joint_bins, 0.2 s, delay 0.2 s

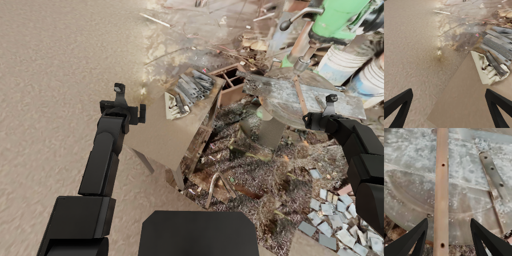R joints -25 27 -5 -36 -13 21 21, 635 -480 133, 70 -5 -72, -5 -100 2, 59. L joints 6 -9 -1 87 0 0 -34, 612 271 244, 85 9 -52, 1 -99 -16, 99. Torso joints 60. Base. Camera 220 23 749, 51 2 -86, 1 -100 -1

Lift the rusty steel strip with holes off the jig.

125 128 129 134 129 128 124 140 128 128 128 128 128 128 128 253 128 128 128 128
